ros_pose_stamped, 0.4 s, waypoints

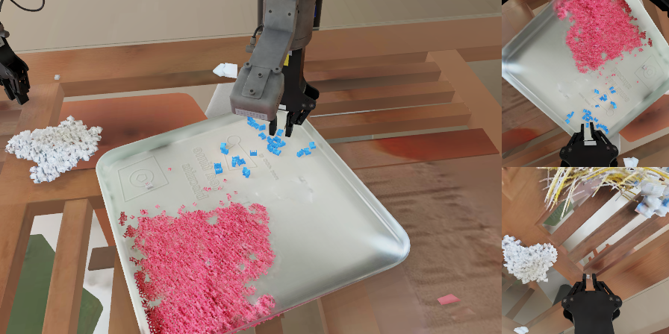R 382 -361 11, 0 0 -100, -36 -93 0, 14. L 376 51 15, 1 -1 -100, -6 -100 1, 14. Camera 828 114 432, -65 -16 -74, -22 98 -1
right_pose: {position: {x: 0.3816, y: -0.3614, z: 0.0105}, orientation: {x: 0.983, y: -0.182, z: -0.001, w: 0.001}}
right_gripper: {position: 0.0141}
left_pose: {position: {x: 0.3764, y: 0.0505, z: 0.0147}, orientation: {x: 1.000, y: -0.030, z: 0.004, w: 0.003}}
left_gripper: {position: 0.0143}

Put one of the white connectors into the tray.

right_pose: {position: {x: 0.3819, y: -0.3603, z: 0.0101}, orientation: {x: 0.983, y: -0.182, z: -0.001, w: 0.001}}
right_gripper: {position: 0.0143}
left_pose: {position: {x: 0.3750, y: 0.0497, z: 0.0126}, orientation: {x: 0.999, y: -0.032, z: 0.003, w: 0.003}}
left_gripper: {position: 0.0138}
